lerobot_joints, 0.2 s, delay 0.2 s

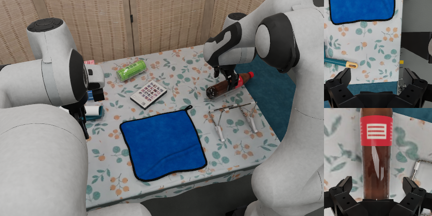R joints -4 23 -3 -123 2 145 22, 565 -329 71, 0 -1 -100, -97 -24 0, 85. L joints -1 -41 0 -153 0 111 45, 325 244 299, -3 -1 -100, -100 2 3, 85. Camera -182 154 954, 60 -17 -78, -27 -96 0
{"right_j1.pos": -4.5, "right_j2.pos": 22.6, "right_j3.pos": -3.2, "right_j4.pos": -122.9, "right_j5.pos": 1.8, "right_j6.pos": 145.5, "right_j7.pos": 22.0, "right_grip.pos": 100, "left_j1.pos": -1.0, "left_j2.pos": -40.6, "left_j3.pos": 0.2, "left_j4.pos": -153.3, "left_j5.pos": -0.5, "left_j6.pos": 111.3, "left_j7.pos": 45.4, "left_grip.pos": 100}

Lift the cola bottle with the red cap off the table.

{"right_j1.pos": -4.8, "right_j2.pos": 28.7, "right_j3.pos": -2.9, "right_j4.pos": -121.1, "right_j5.pos": 2.0, "right_j6.pos": 149.7, "right_j7.pos": 20.7, "right_grip.pos": 100, "left_j1.pos": -1.0, "left_j2.pos": -40.6, "left_j3.pos": 0.2, "left_j4.pos": -153.3, "left_j5.pos": -0.5, "left_j6.pos": 111.3, "left_j7.pos": 45.4, "left_grip.pos": 100}
